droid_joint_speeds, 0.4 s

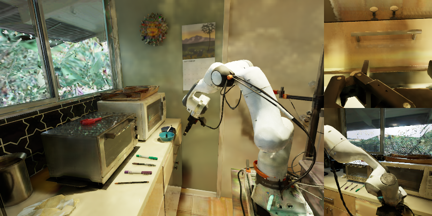R joints -26 25 -21 -115 59 144 -96, 495 -443 12, 47 3 -88, -6 100 0, 88. Camera 203 765 517, 36 -90 -23, -93 -36 -4

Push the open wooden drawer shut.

done
